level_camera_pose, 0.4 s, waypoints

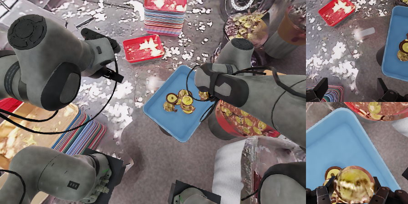R 278 694 338, 0 100 -3, 29 -3 -96, 70. L -173 498 330, 13 92 37, 90 5 -44, 88. Camera 1309, 0 92 39, 100 0 0
R570673335500600497529497404070 L457625332513592537590505456088

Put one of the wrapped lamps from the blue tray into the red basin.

R604676331499600498529498404031 L488646335510597522579505439088
